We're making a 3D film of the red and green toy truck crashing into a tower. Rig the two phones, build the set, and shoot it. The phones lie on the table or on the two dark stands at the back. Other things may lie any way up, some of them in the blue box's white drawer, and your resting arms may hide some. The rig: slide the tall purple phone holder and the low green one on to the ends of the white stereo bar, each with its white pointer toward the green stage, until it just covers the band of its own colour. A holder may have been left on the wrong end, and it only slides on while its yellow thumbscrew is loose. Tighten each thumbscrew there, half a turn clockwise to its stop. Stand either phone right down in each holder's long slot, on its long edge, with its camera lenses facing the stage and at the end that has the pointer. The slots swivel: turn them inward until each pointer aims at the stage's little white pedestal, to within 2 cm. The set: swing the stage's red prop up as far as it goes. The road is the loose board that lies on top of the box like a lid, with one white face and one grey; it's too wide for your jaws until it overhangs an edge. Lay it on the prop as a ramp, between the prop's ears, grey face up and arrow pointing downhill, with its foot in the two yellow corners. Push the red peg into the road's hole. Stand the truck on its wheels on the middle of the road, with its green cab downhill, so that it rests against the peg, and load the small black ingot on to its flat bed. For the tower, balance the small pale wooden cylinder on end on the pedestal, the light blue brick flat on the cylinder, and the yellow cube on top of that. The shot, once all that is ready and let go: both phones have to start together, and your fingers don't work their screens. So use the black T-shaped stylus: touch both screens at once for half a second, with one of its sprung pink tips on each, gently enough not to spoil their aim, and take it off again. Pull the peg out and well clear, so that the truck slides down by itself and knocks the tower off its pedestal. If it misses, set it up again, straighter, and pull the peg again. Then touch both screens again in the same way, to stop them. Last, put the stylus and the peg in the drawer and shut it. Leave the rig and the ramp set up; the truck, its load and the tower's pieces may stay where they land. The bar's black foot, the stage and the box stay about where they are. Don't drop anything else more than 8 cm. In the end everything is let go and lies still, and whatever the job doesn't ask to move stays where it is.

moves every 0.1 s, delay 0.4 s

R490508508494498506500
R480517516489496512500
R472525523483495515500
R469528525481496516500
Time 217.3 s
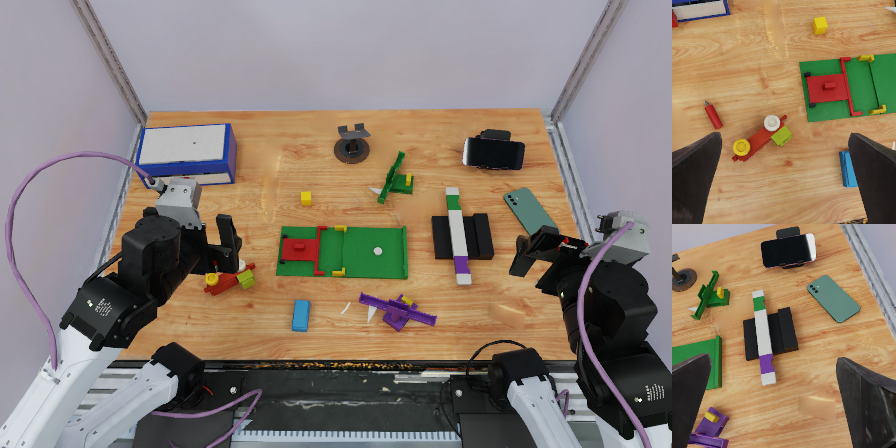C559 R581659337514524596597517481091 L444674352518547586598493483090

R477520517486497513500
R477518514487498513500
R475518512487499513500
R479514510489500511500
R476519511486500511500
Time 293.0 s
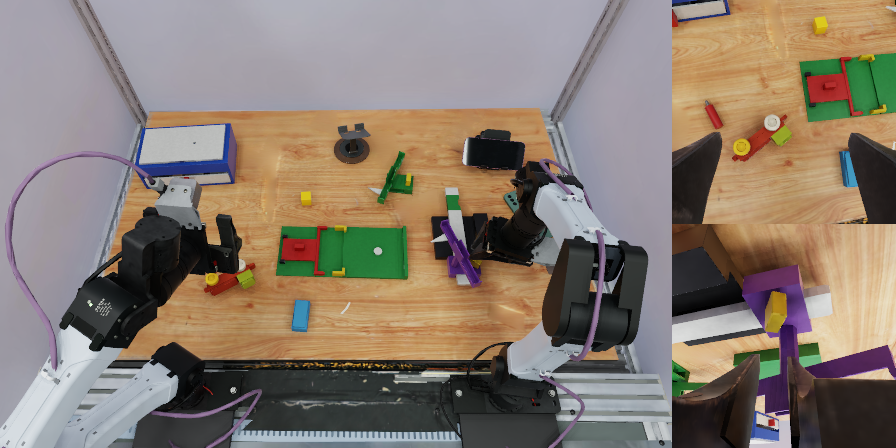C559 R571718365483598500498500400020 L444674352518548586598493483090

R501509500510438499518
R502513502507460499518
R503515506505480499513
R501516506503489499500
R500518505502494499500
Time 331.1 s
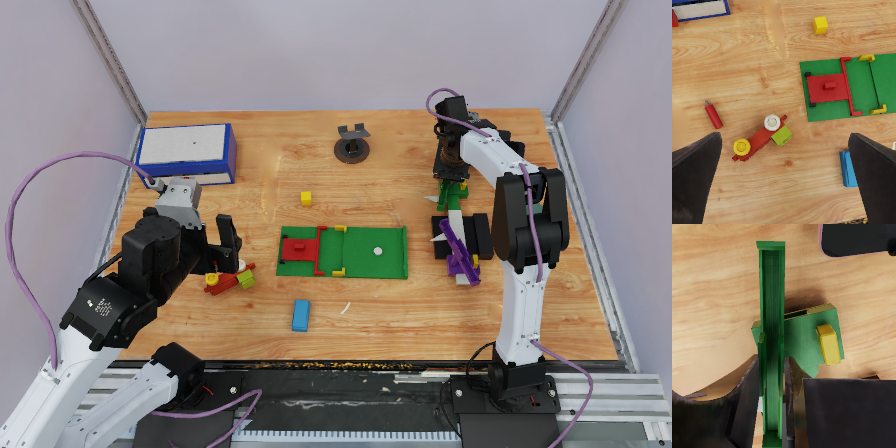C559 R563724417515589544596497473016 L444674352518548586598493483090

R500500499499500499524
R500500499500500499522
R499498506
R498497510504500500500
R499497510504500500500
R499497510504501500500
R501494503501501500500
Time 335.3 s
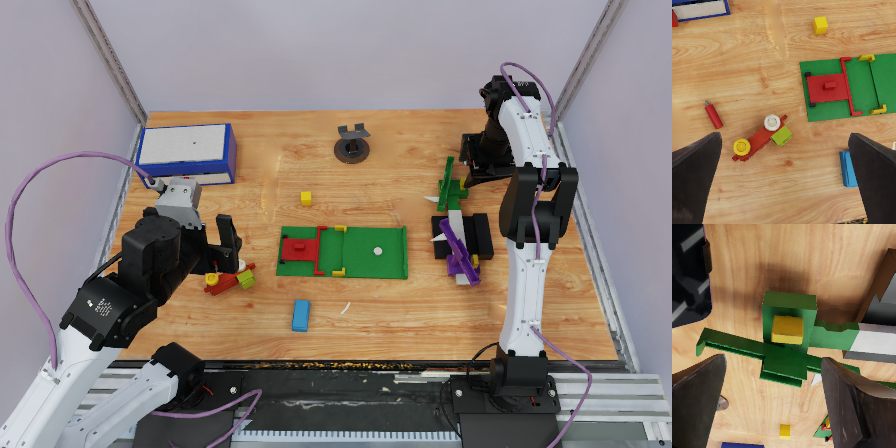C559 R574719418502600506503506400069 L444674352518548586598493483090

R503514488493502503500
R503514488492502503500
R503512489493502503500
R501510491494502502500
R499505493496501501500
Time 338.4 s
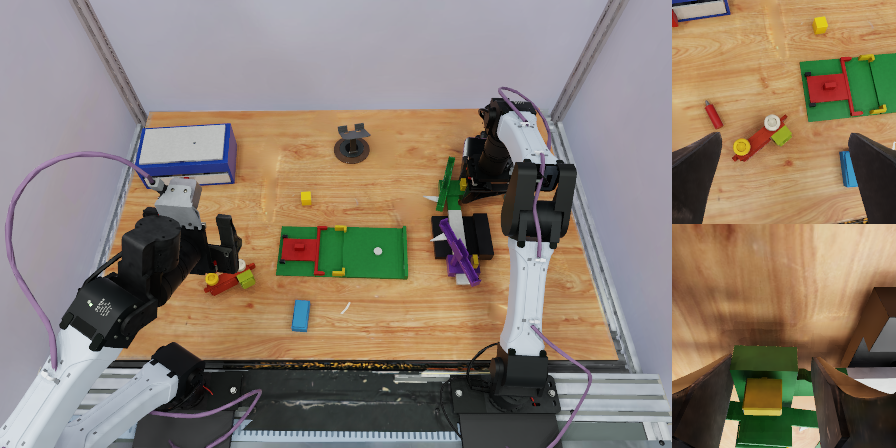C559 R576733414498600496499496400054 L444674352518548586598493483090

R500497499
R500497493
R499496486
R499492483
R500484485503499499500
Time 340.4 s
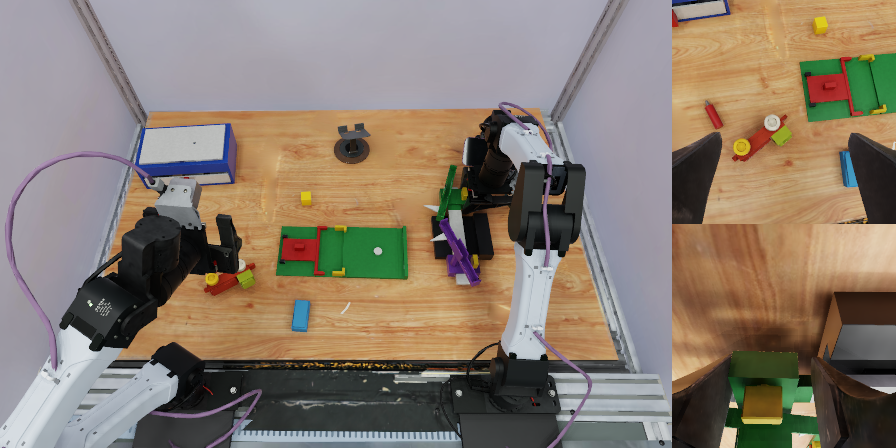C559 R575734407498600499499499400054 L444674352518548586598493483090

R500489493
R500492495
R500497495
R500502495
R501504496
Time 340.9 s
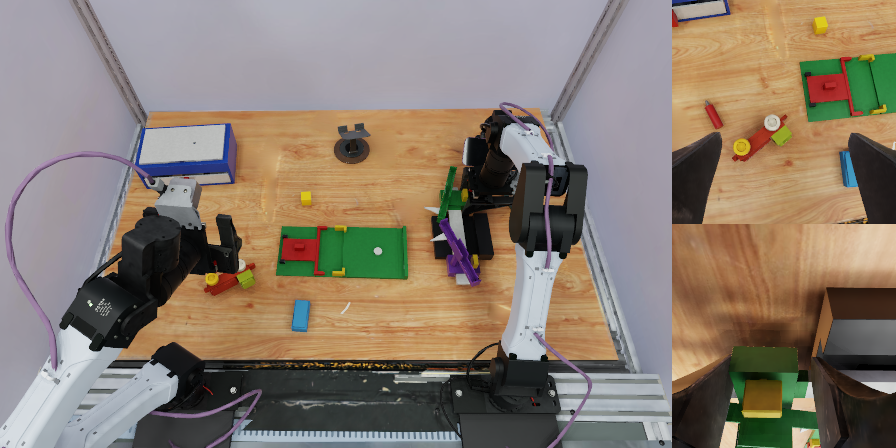C559 R575731406498600500499500400054 L444674352518548586598493483090

R501503497
R501503498
R501503498
R500503499
R500502499
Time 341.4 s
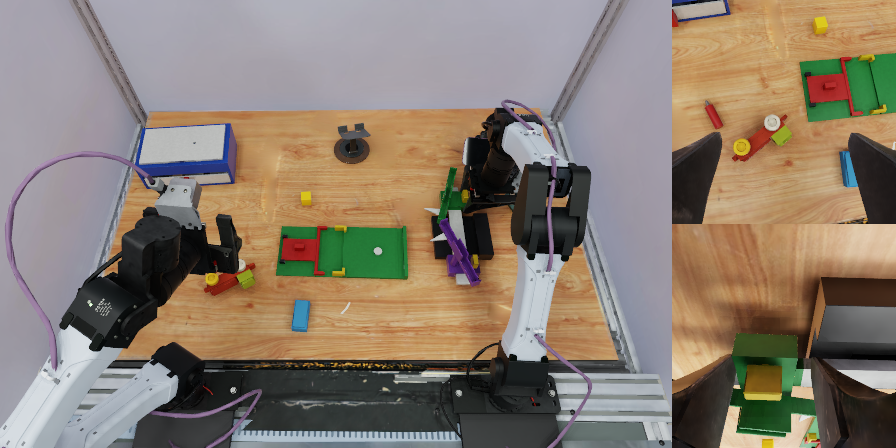C559 R575730406498600500500500400054 L444674352518548586598493483090

R500502499
R500502499
R500502500
R500502500
R500502500
R500502500
R500502500
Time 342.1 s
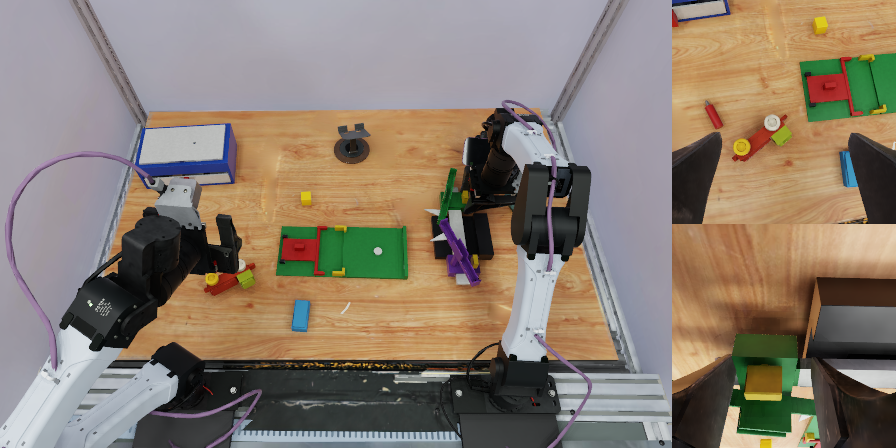C559 R575730405498600499500499400054 L444674352518548586598493483090

R500502500
R500502500
R500502500
R500502500499500499484
R500502500499500499484
R501502500500500499488
R501502501500500499494
R501502501500500499494
R500502501500500500494
R501502501500500500514
R501502501500500500512
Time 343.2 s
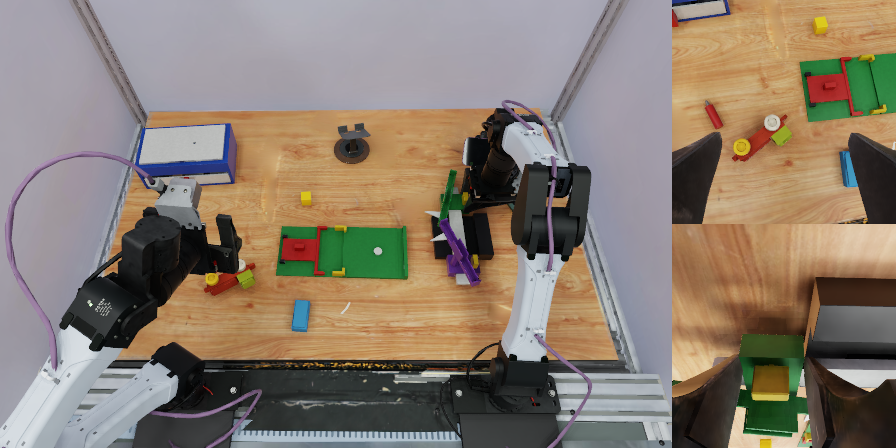C559 R575730405498600499500499400044 L444674352518548586598493483090

R500501501500500500510
R500499502
R500497502
R500496502
R499490497499500500500
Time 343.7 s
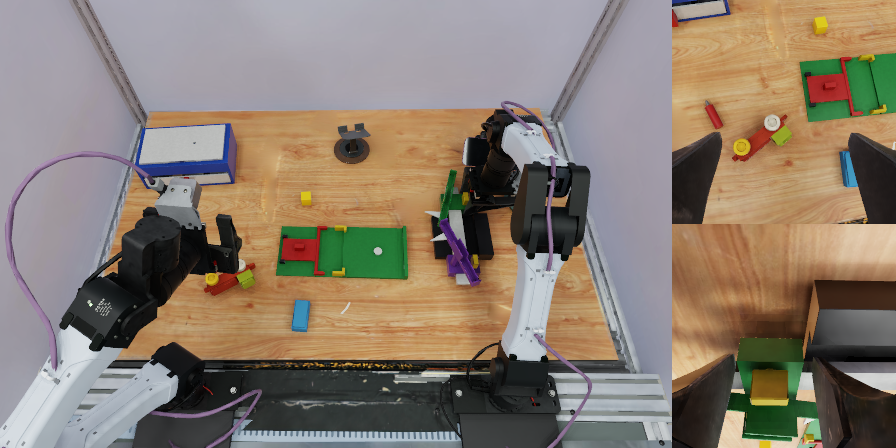C559 R575732405498600498500498400056 L444674352518548586598493483090

R498484492497501500500
R495475495
R493468501501501500500
R493468506503500500500
R491472506504500500500
R492478504504500500500
R492483503503500500500
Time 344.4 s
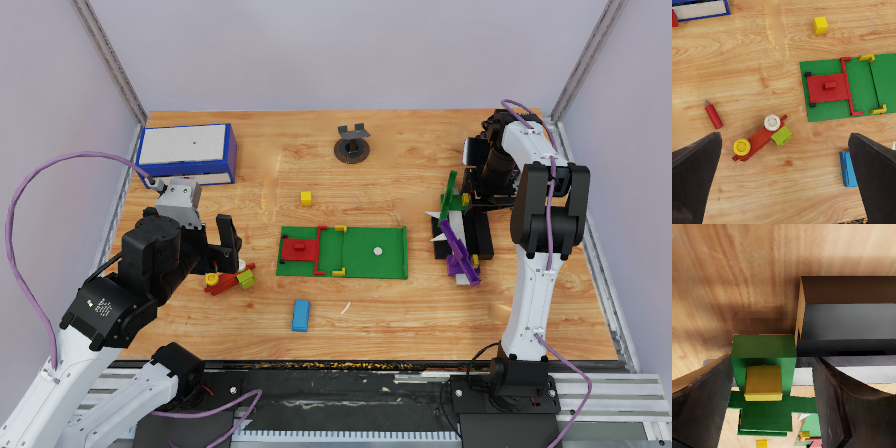C559 R575728404498600495499495400056 L444674352518548586598493483090

R494485502
R494485503503500500500
R494485504504500500500
R494486504504500499500
R495487503504500500500
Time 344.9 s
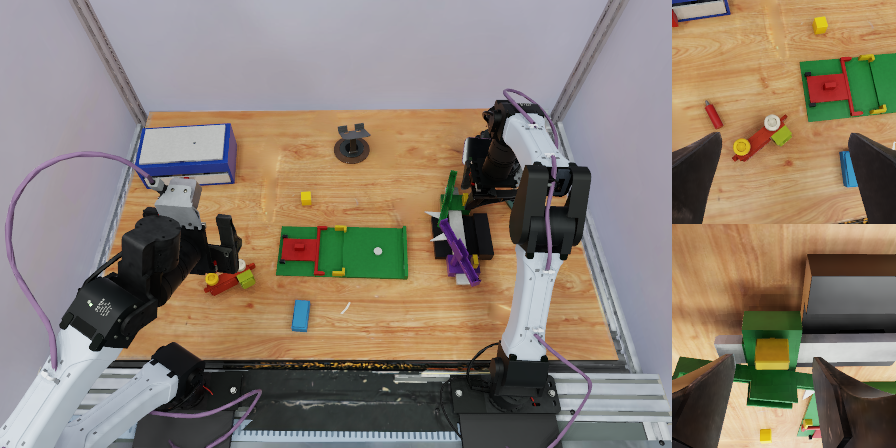C559 R574725404498600495499495400056 L444674352518548586598493483090

R497488503503500500500
R500489503503500500500
R501494502
hold
R501502499
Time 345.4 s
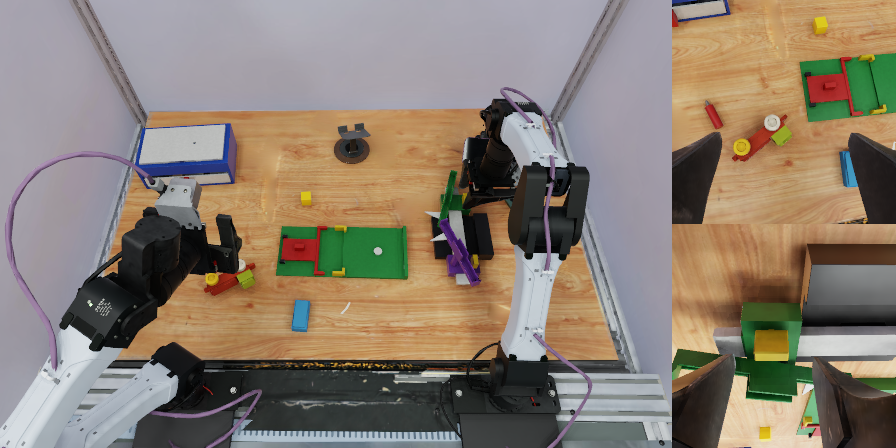C559 R573723405498600497499497400056 L444674352518548586598493483090

R501503499
R501503499
R500503499
R500503499
R501503499
R501503499
R500503499
R500503499
R500503499
R500502499
R500502499
R500502499
R500502499
R498499498499499507484
R495495498499499514484
R497495498500499515488
R500495500500500514500
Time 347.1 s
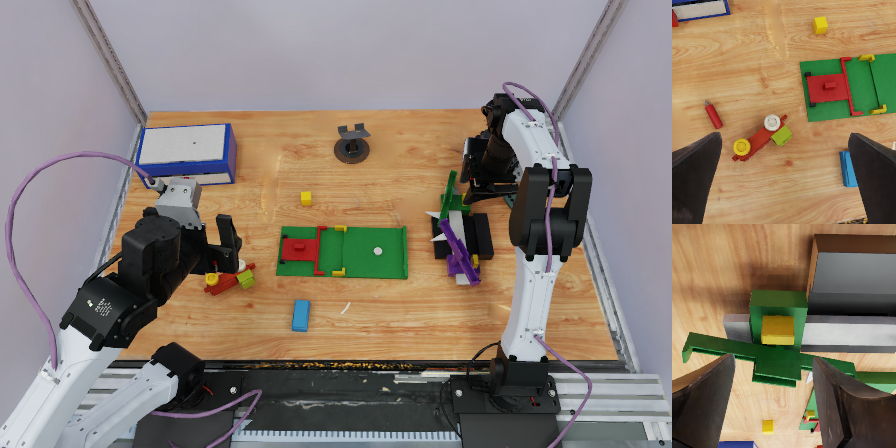C559 R573720406498600499499499400054 L444674352518548586598493483090

R500497501500499510500
R497498500500499507500
R495499501500498505500
R496499501500499503500
R496500501503476503500
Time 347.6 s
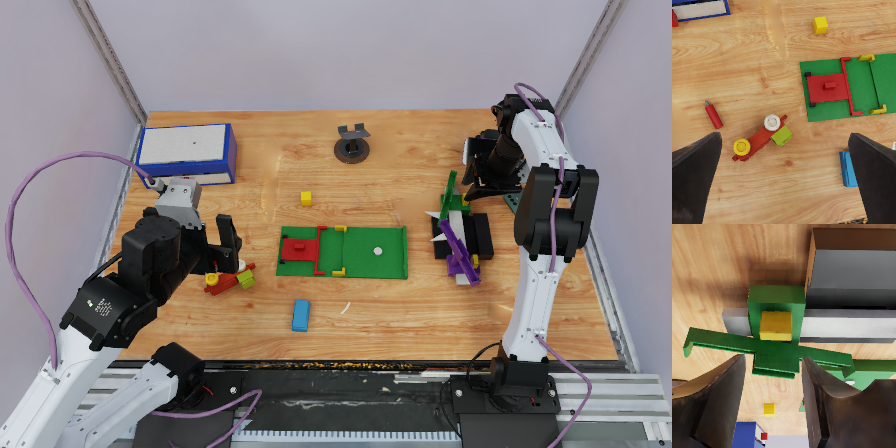C559 R574719405488599499498499400040 L444674352518548586598493483090

R497500501506454502500
R498501502510435502500
R499504499510426501500
R497505495510421500500
R496503495510418500500
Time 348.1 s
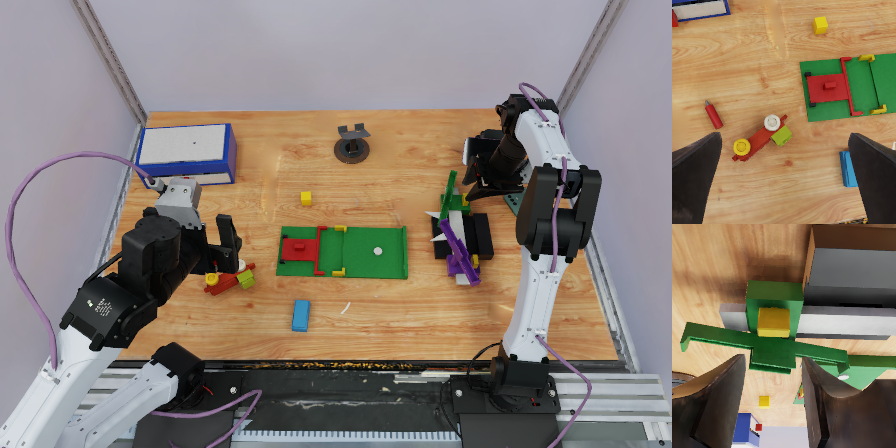C559 R573718406485599500520503402040 L444674352518548586598493483090

R494503496511416500500
R496503497511415500500
R498504497511415500500
R499504499511415500500
R499504501512416500500
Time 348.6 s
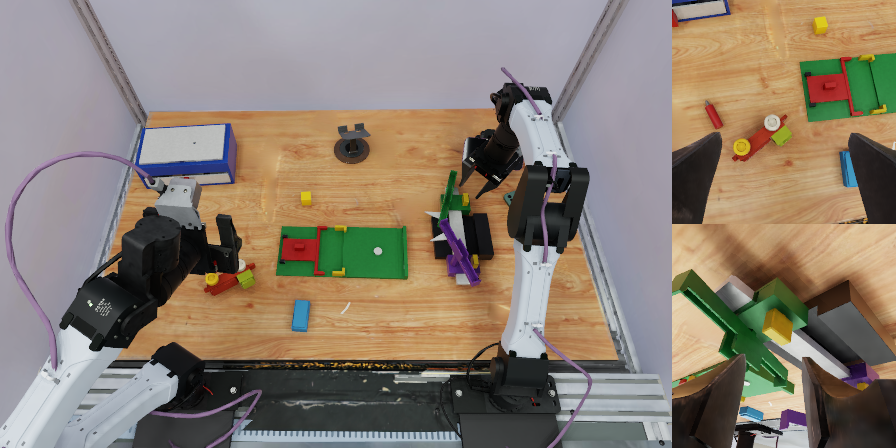C559 R573718405486599500589513456040 L444674352518548586598493483090

R499503503513416500500
R498503503513416501500
R498497506516415501500
R498489512519415503500
R497485515521415504500
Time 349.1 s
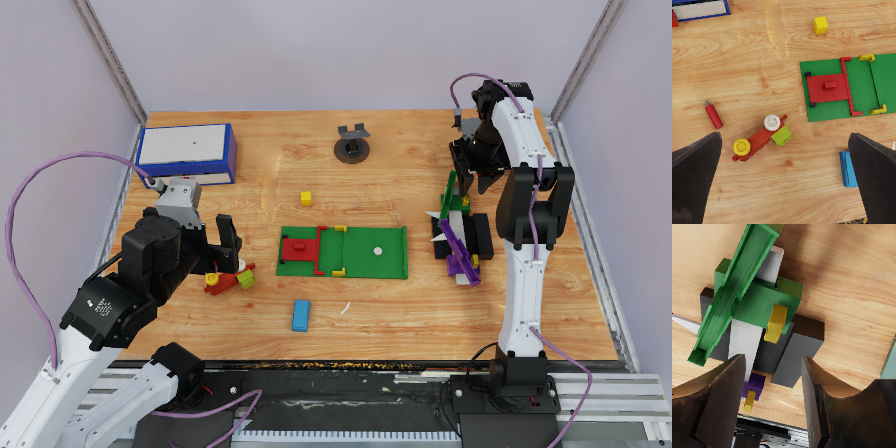C559 R573720402486599496590514541040 L444674352518548586598493483090

R496491520519438503505
R495499521516460502505
R494502520512479502505
R493505515508488501500
R493503511507493501500
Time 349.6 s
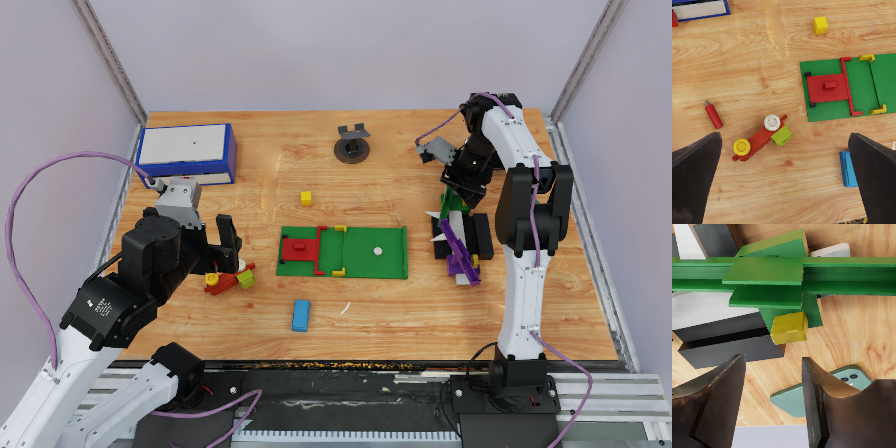C559 R575721400487599494519508598041 L444674352518548586598493483090

R494504508505495501500
R494505505504497501500
R494503505504497501500
R494502505503498501500
R494501504503498501500
